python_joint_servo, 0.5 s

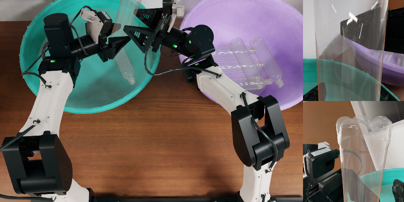R joints 23 118 85 54 -44 38, 472 87 349, 34 91 25, 90 -23 -38, 91. L joints 3 101 79 -3 56 19, 477 128 290, 54 -81 -22, -83 -56 4, 50. Camera 19 34 900, 37 1 -93, -1 -100 -2
right.servo_j([0.402, 2.067, 1.480, 0.951, -0.775, 0.669])
right.gripper.move(0.091)
left.servo_j([0.047, 1.770, 1.387, -0.050, 0.985, 0.323])
left.gripper.move(0.050)

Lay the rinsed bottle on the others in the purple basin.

right.servo_j([0.436, 2.122, 1.599, 0.874, -0.713, 0.639])
left.servo_j([0.053, 1.749, 1.411, -0.071, 0.991, 0.324])
left.gripper.move(0.008)
